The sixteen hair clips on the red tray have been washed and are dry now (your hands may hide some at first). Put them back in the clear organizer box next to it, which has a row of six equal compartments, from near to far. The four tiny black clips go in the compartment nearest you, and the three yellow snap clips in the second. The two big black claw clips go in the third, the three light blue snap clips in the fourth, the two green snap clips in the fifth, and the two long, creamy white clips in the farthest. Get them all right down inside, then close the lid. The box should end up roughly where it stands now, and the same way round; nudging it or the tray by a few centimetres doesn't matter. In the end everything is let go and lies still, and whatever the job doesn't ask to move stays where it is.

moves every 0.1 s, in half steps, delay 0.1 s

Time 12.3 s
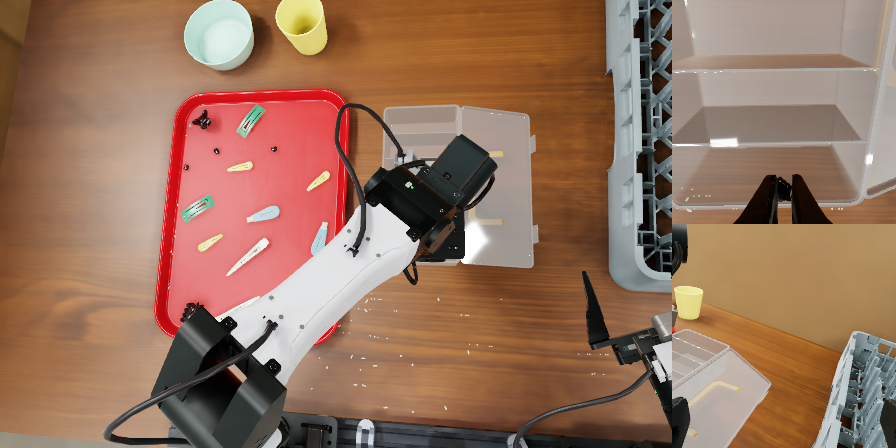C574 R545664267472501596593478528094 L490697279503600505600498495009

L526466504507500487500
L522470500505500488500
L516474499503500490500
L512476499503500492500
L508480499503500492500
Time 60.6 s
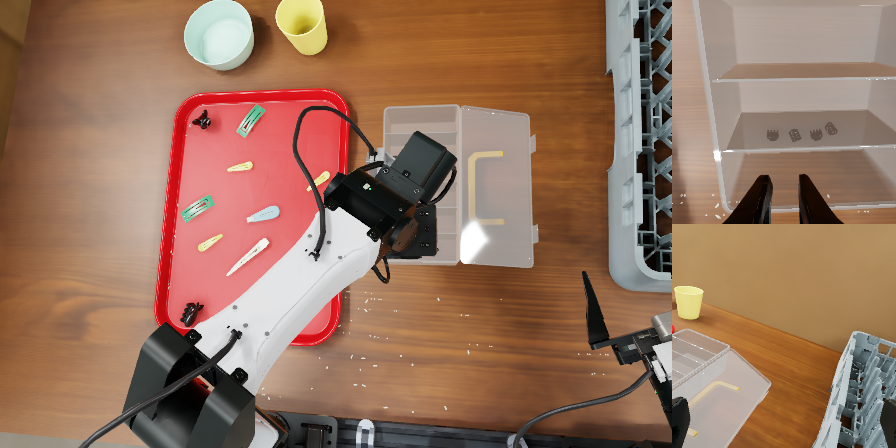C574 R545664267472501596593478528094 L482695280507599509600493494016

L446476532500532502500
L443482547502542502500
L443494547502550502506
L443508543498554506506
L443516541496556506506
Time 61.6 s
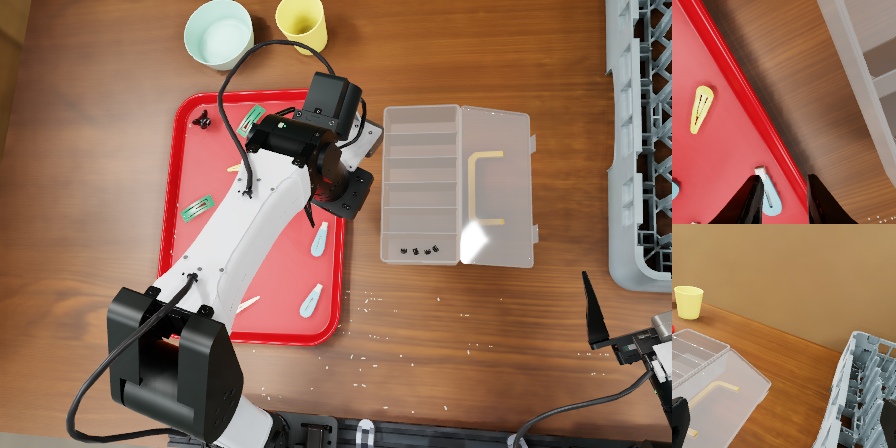C574 R545664267472501596593478528094 L459697298502600506586501448025

L466518529500542504500
L472516524502538502500
L474516524502534502500
L470518524502530502500
L473516520502526502500
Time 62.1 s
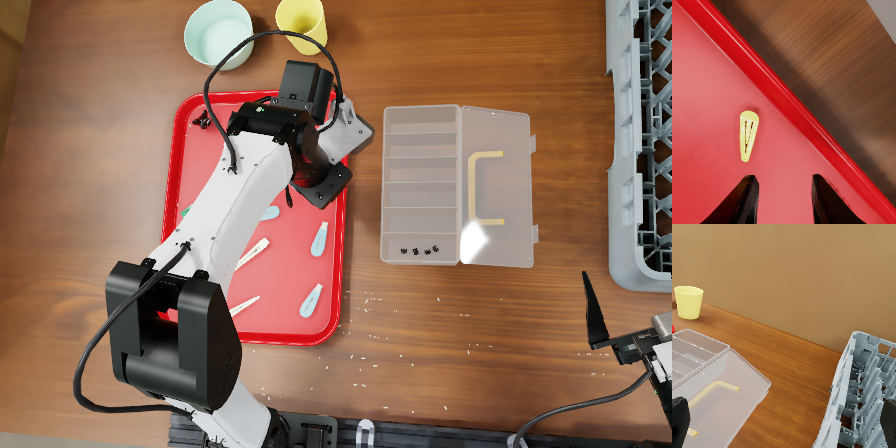C574 R545664267472501596593478528094 L452701303501600506571503429028

L479512516502520502500
L483510513500514500500
L483512513500510500500
L483510513500508500500
L485510511502508498500
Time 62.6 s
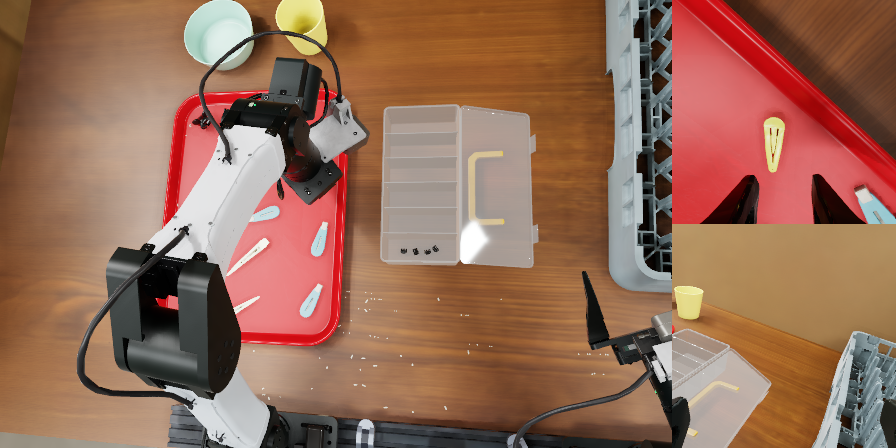C574 R545664267472501596593478528094 L449705306500600506562504422028

L485510513502508498500
L489508507
L492506503
L494502502
L496500502
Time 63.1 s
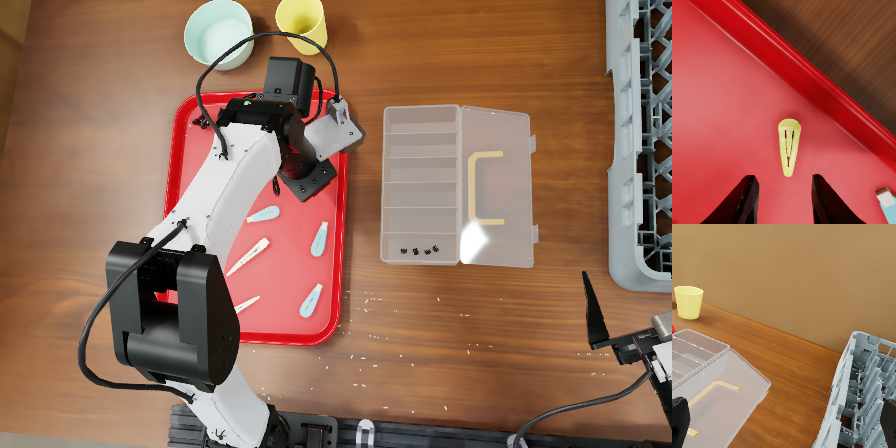C574 R545664267472501596593478528094 L447706308500600507560505420028

L496500502
L494500502
L496500502
hold
hold
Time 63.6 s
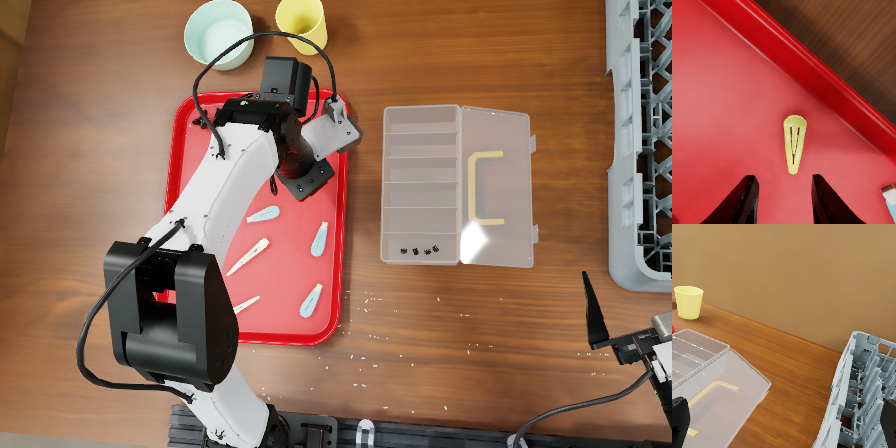C574 R545664267472501596593478528094 L446706308500600507560505420028

hold
L504510500498500500500
L506518500496502500500
L506526498492504501500
L508528497492506501500
L508528497492504501500
L508526495492504501500
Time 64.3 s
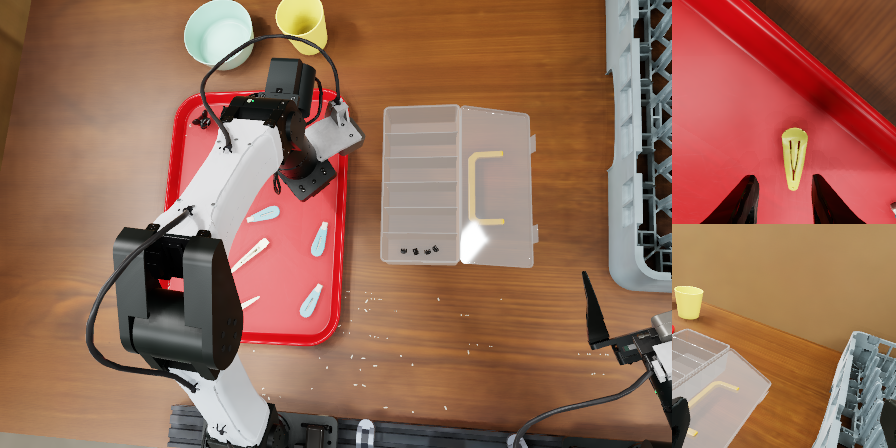C574 R545664267472501596593478528094 L446711308500600503559502419028

L508522497494502500500
L508520497494502500500
L508512497
L508504497
L508502495498502498495
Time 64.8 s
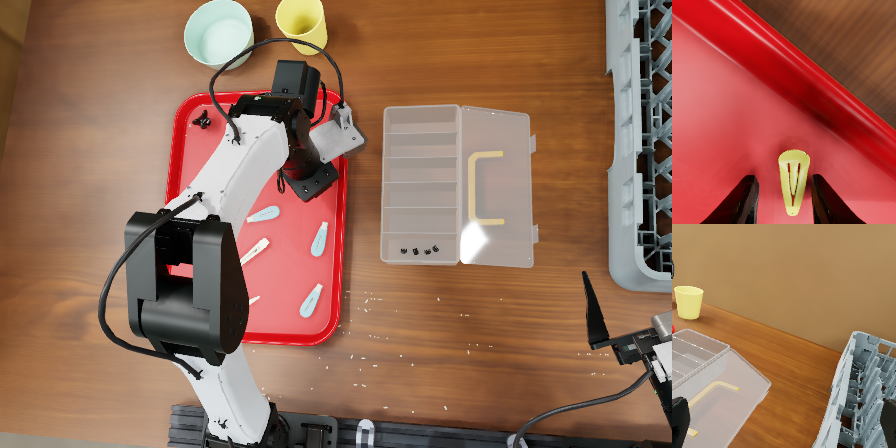C574 R545664267472501596593478528094 L446714308499600500558500419028

L508502497498502498495
L508502495498502498494
L508502495498502498494
L506502496498502500494
L504502496498500500494
